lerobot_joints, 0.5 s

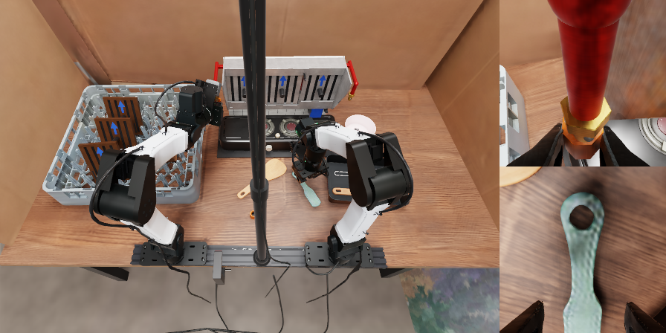R joints 17 96 55 -53 0 -9, 256 -176 54, -2 -1 -100, 44 -90 0, 48. L joints -14 86 53 8 5 3, 445 131 219, 85 -30 -44, -33 -94 1, 22. Camera -196 12 880, 52 1 -86, 1 -100 -1
{"right_j1.pos": 16.5, "right_j2.pos": 96.0, "right_j3.pos": 55.3, "right_j4.pos": -53.1, "right_j5.pos": -0.5, "right_j6.pos": -9.5, "right_grip.pos": 54, "left_j1.pos": -13.7, "left_j2.pos": 86.4, "left_j3.pos": 52.8, "left_j4.pos": 7.7, "left_j5.pos": 5.1, "left_j6.pos": 3.2, "left_grip.pos": 25}

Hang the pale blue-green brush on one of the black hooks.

{"right_j1.pos": 16.5, "right_j2.pos": 96.0, "right_j3.pos": 55.3, "right_j4.pos": -53.1, "right_j5.pos": -0.5, "right_j6.pos": -9.5, "right_grip.pos": 54, "left_j1.pos": -13.9, "left_j2.pos": 83.5, "left_j3.pos": 53.5, "left_j4.pos": 7.3, "left_j5.pos": 4.8, "left_j6.pos": 3.3, "left_grip.pos": 8}
